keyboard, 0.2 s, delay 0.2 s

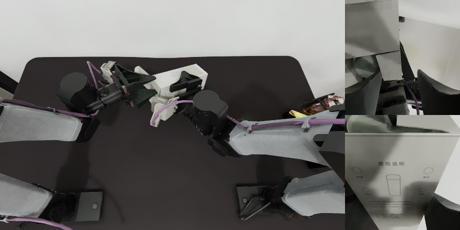R 39 445 306, -52 23 83, 9 -94 32, 66. L -52 396 265, 84 3 55, -9 -98 19, 51. Camera 557, 2 92 39, 100 -2 0

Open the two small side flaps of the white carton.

R> x6 L> x2
